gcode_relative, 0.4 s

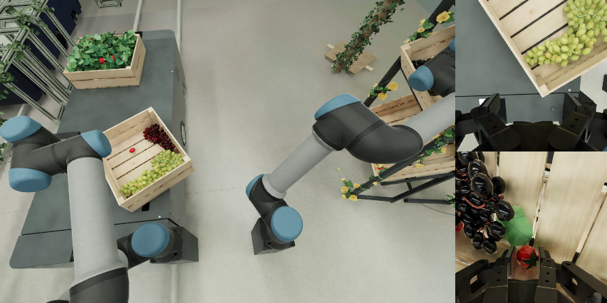R 465 -952 350, 17 -41 -90, -98 -12 -13, 30. L 243 466 319, -1 -2 -100, -2 -100 2, 85. Camera -117 -38 1027, 48 -3 -87, -10 -99 -2

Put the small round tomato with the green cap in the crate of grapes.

T1 G91 G1 X0.3 Y61.5 Z89.9 A0.2 B0.4 C-0.4 S0.2
